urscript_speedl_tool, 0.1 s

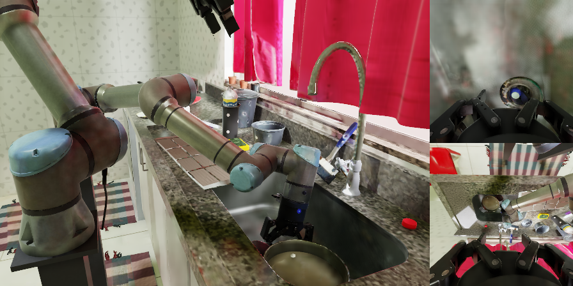R 20 0 659, 47 86 17, -34 0 94, 88. L 194 608 729, -20 95 -24, 97 23 12, 87. Camera 602, 0 34 94, 100 0 0

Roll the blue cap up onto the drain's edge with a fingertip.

speedl(in_tool([0.000, 0.000, 0.000, 0.00, 0.00, 0.00]), a=5) # right
rq_move(0) # right
speedl(in_tool([0.001, -0.010, 0.011, 0.00, 0.00, 0.00]), a=5) # left
rq_move(1) # left
